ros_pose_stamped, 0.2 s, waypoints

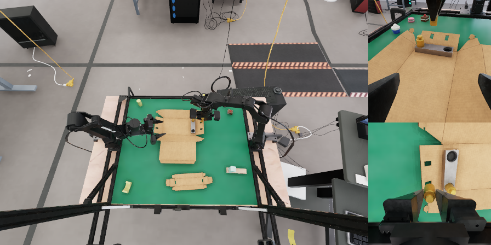R 146 -116 86, 0 11 -99, 4 99 11, 22. L 82 138 97, 24 -93 -29, -97 -25 0, 79. Camera -302 -5 1027, 41 1 -91, 1 -100 -1
right_pose: {position: {x: 0.1463, y: -0.1157, z: 0.0862}, orientation: {x: 0.018, y: 0.998, z: 0.053, w: 0.001}}
right_gripper: {position: 0.0217}
left_pose: {position: {x: 0.0824, y: 0.1382, z: 0.0974}, orientation: {x: 0.635, y: -0.494, z: 0.471, w: 0.363}}
left_gripper: {position: 0.0791}

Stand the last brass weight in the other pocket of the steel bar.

right_pose: {position: {x: 0.1051, y: -0.0712, z: 0.0836}, orientation: {x: 0.017, y: 0.996, z: 0.085, w: -0.001}}
right_gripper: {position: 0.0097}
left_pose: {position: {x: 0.0825, y: 0.1382, z: 0.0974}, orientation: {x: 0.635, y: -0.494, z: 0.471, w: 0.363}}
left_gripper: {position: 0.0798}
